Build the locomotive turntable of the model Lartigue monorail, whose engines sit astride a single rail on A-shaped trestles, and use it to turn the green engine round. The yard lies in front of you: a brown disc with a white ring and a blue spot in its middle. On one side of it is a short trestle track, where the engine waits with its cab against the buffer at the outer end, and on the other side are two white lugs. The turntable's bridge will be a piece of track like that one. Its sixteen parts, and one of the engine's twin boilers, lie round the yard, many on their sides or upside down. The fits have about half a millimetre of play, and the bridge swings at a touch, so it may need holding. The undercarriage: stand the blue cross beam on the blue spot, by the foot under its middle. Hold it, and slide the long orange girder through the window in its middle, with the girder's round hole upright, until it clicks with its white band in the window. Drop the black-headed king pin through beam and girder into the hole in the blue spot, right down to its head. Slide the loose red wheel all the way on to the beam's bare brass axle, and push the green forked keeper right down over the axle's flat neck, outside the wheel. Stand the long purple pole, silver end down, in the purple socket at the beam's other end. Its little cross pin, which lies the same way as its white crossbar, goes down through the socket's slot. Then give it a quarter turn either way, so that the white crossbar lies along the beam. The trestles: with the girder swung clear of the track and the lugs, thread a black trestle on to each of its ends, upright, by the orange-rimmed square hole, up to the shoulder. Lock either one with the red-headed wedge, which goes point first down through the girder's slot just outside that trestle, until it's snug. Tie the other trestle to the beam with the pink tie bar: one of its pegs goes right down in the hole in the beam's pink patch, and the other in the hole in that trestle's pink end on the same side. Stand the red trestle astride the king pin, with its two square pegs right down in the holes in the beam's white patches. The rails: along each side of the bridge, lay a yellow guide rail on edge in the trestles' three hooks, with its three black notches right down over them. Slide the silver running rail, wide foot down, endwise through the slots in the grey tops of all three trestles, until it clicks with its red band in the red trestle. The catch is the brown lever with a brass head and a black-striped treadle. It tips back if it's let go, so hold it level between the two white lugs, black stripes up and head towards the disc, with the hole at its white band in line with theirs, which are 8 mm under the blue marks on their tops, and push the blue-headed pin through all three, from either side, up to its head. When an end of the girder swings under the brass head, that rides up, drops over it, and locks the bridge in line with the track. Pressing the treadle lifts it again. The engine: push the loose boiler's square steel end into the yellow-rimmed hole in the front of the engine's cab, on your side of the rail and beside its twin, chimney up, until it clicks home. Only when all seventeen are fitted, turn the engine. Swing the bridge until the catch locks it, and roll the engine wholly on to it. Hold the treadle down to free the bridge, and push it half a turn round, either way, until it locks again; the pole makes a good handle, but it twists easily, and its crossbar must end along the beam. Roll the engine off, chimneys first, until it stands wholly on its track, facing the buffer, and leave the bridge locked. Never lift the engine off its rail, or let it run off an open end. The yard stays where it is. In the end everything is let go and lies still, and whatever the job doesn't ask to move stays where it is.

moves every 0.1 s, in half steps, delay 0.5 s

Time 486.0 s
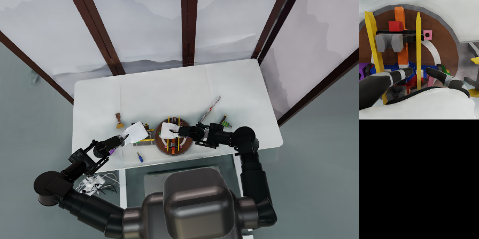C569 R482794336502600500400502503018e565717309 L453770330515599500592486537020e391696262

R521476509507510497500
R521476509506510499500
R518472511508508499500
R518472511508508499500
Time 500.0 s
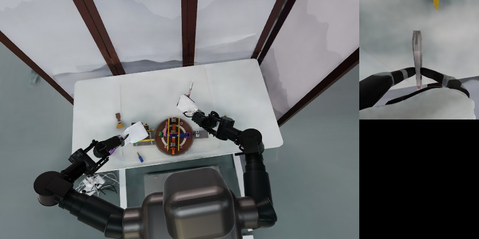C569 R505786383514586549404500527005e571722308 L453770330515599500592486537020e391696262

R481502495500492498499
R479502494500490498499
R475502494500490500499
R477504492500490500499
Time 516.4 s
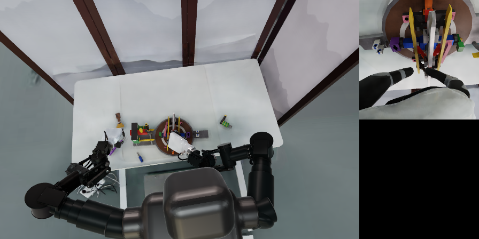C569 R493778330505585552400500509017e582724305 L426774328534594498509499600025e388695252

L478524496494480497500
L480522497494484497500
L483522495494484497500
L480524497494482497500
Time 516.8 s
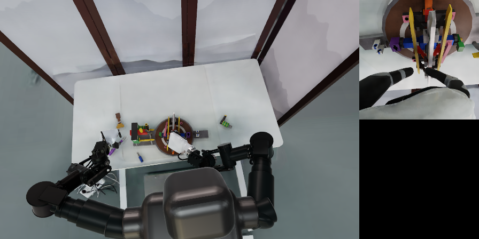C569 R493778330505585552400500509017e582724305 L421777328535594499495503600025e388696254

Re505508497 L482526497494482497500e509496522
Re505508497 L482524497494482499500e510494524
R502504498 L488512510498484498500
L485518506496482497500
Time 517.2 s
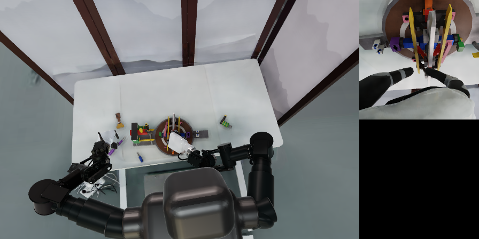C569 R493778330505585552400500509017e582724305 L417781328538593501483506598025e389697256

L484526499494482499500
L486526498494484497500
L488526498494484497500e514496529
L488526498494482497500e517492533
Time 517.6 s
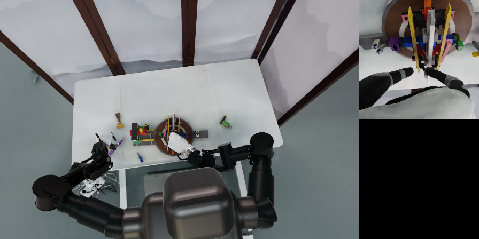C569 R493777330505585552400500509017e583725304 L413786327539592502470511595025e390697259

L496514513498486498500
L495516507498486498500
L494516499498490500500
L494518497496490499500e516492527
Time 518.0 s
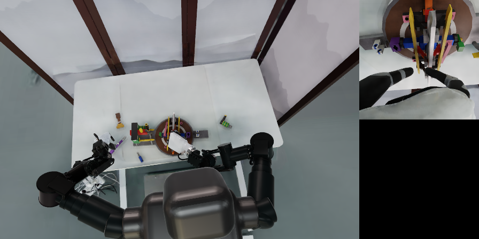C569 R493777330505585552400500509017e583725304 L410791327541591504457515589025e391699262

L496518499496488499500e519490531
L502506514500492500500
L501510506498492498500
L498514500496490497500
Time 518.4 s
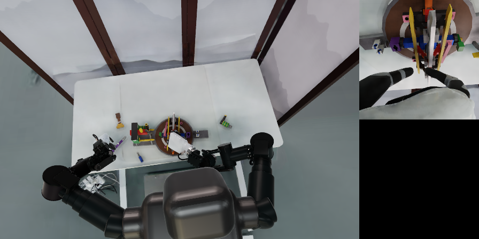C569 R493777330505585552400500509017e583725304 L408795328542591507448518584025e393699267

L496516499498490500500e518492525
L498514500498492500500e522488528
L506498511
L503500509
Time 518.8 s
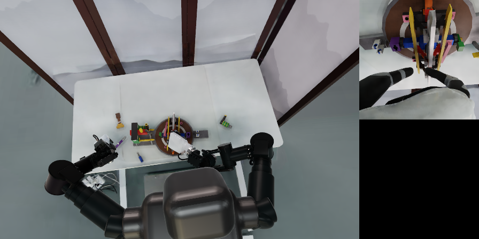C569 R493777330505585552400500509017e583725304 L407798328542591508442520579025e396698272

L500508502500496500500
L500510500e519492521
L502510498498498500500e520490524
L506500511500500500500
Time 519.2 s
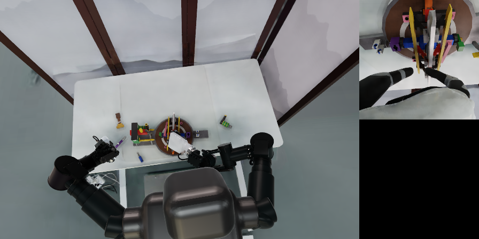C569 R493777330505585552400500509017e583725304 L407801327542590508437522574025e399698275

L505504507
L502508500500496500500
L502510498e516498517
L500510498498496500500e519494519
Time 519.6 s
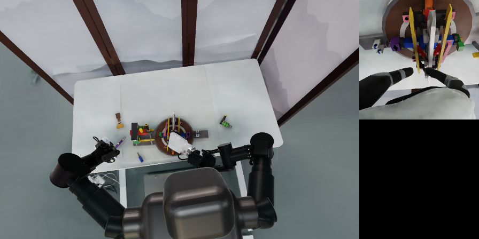C569 R493777330505585552400500509017e583725304 L407803326542590509435523573025e400698277

L505504509
L505504507500498500500
L502506500
L500504498
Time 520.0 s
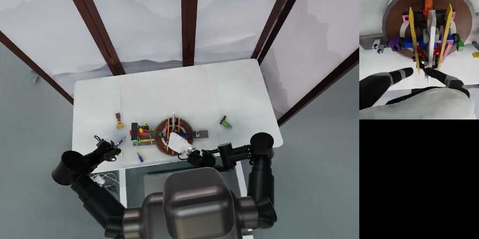C569 R493777330505585552400500509017e583725304 L407804327542590509434523572025e402697280

Le507496505
Le507496505
L503498505
hold
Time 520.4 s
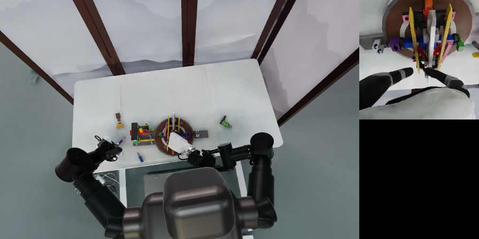C569 R493777330505585552400500509017e583725304 L408805328542590510433524570025e405697282

hold
hold
hold
hold
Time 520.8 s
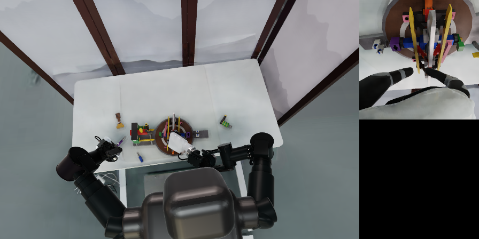C569 R493777330505585552400500509017e583725304 L408805328542590510433524570025e406697283

hold
L502506502
L504512503
L504516499
L504516499
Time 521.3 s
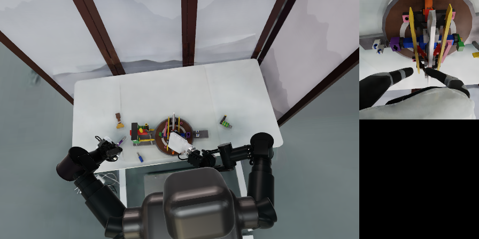C569 R493777330505585552400500509017e583725304 L408805328542590510433524570025e406697283

L504514499
L504514499e514504512
L502510498500500500491e514500512
L504504503502502500491
L502502502500502500489
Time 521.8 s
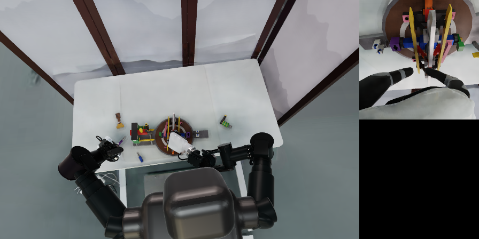C569 R493777330505585552400500509017e583725304 L408807328542590510433524570025e407699284

L498504498498500500492
L498504498500500500488
L499504496500500500491
L501504496498500500494
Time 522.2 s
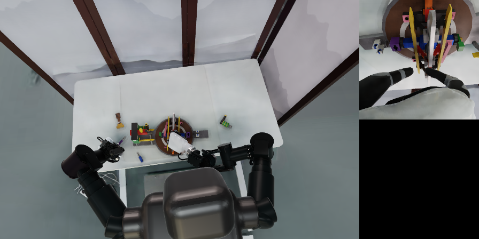C569 R493777330505585552400500509017e583725304 L409809328542590510433524570023e408700286

L501504496498500500494
L501502496498500500494
L501498496
L501494496
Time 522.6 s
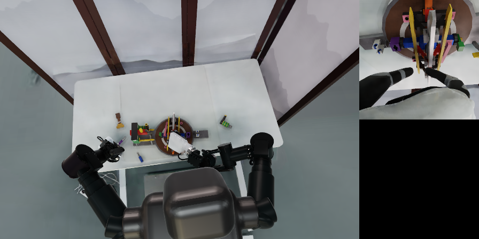C569 R493777330505585552400500509017e583725304 L409809329542590510433523570010e409700286

L500488498
L500482500
L500488500e506484503
L500494500e507490505
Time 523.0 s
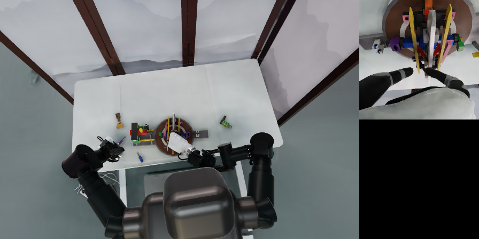C569 R493777330505585552400500509017e583725304 L409809329542590510433524570010e409700286

L504496503
hold
hold
hold
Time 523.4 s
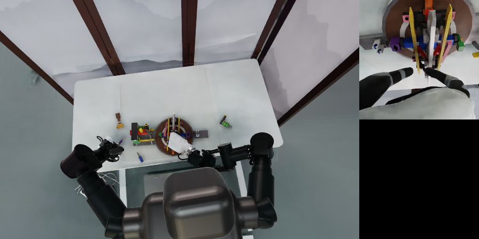C569 R493777330505585552400500509017e583725304 L408807328542590509433524570010e408698285

R507496505497504506500 L500488498502498498494
R515490510494508509500 L501478494503496496494
R518490513494512511500 L499472494
R518490513494512513500 L497470495500496498494
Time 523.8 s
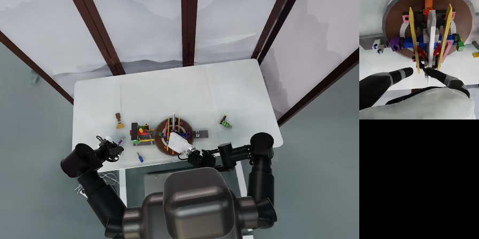C569 R493777330505585552400500509017e583725304 L409807328542590509433524570010e409696286

R512496504495506507500 L496480499
R515494507497506506500 L499480496503494496494
R516488511497506508500e522508487 L502478490503492494494e499476492
R522488514495508507500e527508484 L502474490503490494494e501472492
R524492512495508505500 L505470497503492494494
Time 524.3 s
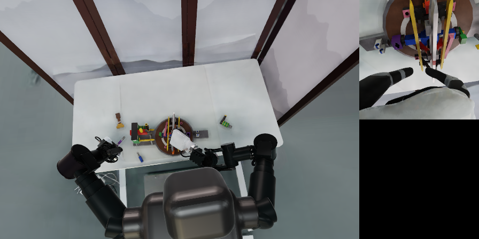C569 R496775332502587550401494515017e586726303 L409803327544589511432525569010e408693284

R522490512495506505500 L503470494503492494494
R522488514495506507500 L502472490503490494494
R518490511497506508500 L501476492503492496494
R518490511497506506500 L501482494503494494494
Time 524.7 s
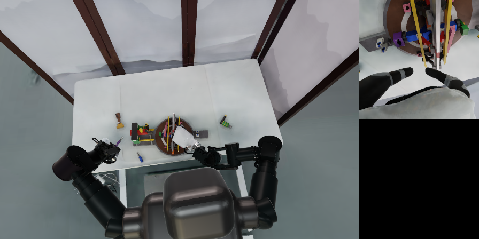C569 R499773335500588547403489520017e590727301 L409799325546588514429526566010e407689282

R518488511495506505500 L501484494501492492494
R520486513495506507500e523504485 L503484494501492492494e501482492
R522488514497506508500e523506483 L505482497501492494494e503480492
R524494512495506505500 L508480499501496494494
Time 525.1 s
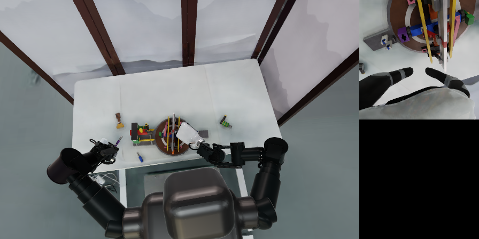C569 R503771338498589545404485525017e595726299 L410793323548586518427528562010e405685279

R520488513495506505500 L505482495501494492494
R520486513497506508500 L501484494501492492494
R515490508499504506500 L501490496501494494494
R517494509497504504500 L503490496499494494494e505486497
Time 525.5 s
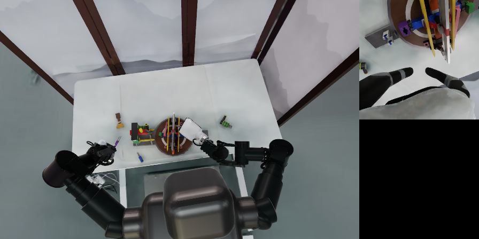C569 R507768341496590543407481530017e598726297 L410790322551583522425531558010e404682276

R516488511495504507500 L505488495499494492494e505484495
R520486515497506508500e517504484 L508484501501496492494
R524488516497508506500e515508484 L504486499502494490494
R524496512493508505500 L503488494500494490494
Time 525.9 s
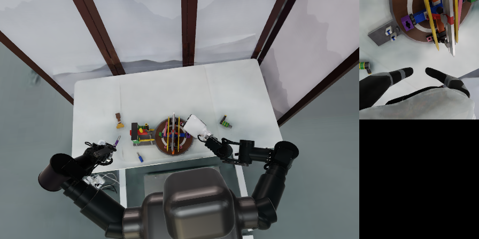C569 R511766344494591541409478535017e602725295 L412787321554580524424534556010e403680273

R522492514495508507500 L503488494500494490494
R518490513497506508500 L503488496499494492494
R518490513494508509500 L505486495500492490494e496488485
R522488516494512511500 L507482493499490484494e495488481
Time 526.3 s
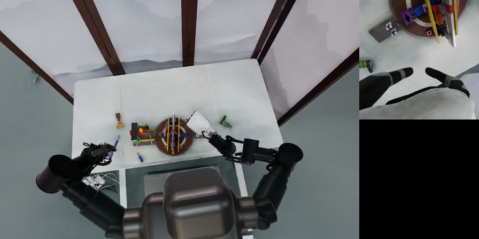C569 R515762346490591539411474538017e605724293 L413785320558577526424539552010e403677271

R522488516494514513500 L509478495501490482494
R518492511494510511500e506514487 L504482499502490486494
R509498506497504506500e504516490 L509482495501490482494
R503510496 L513478492498488477494
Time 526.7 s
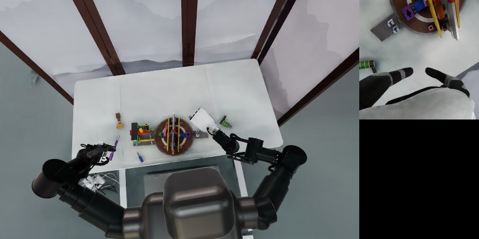C569 R519760349488592536415471544017e607724290 L413782319562573528425545548010e401676267

R498504498 L507478495499488480494
L506478499501488480494
L511478496500486476494e494496477
L509480495501488480494e497492483
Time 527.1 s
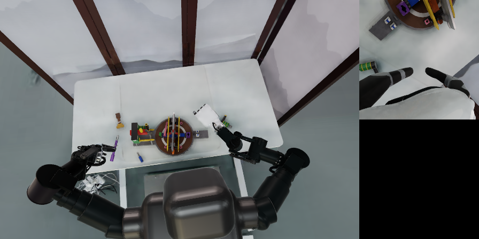C569 R522758352483592534421466551017e609725288 L415779318568565533428554543010e399675263

L512476502503490480494
L518476499502490474494
Re496514497 L511484498502492478494
Re497516495 L509484497500490478495
